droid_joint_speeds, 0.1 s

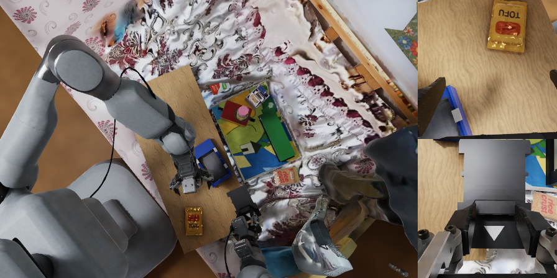R joints 25 4 -82 115 29 -19 -33, 402 -263 196, 34 38 -86, 93 -23 27, 40. L joints 140 73 -74 -100 -65 0 29, 306 -103 181, -28 -53 -80, -89 45 1, 99. Camera 438 -45 1390, 2 5 -100, 78 -63 -1

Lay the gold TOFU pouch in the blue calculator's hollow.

[0.00, 0.00, 0.00, 0.01, 0.00, 0.00, 0.00, 1.00, 0.18, -0.04, -0.24, -0.01, 0.19, 0.21, 0.06, 0.00]
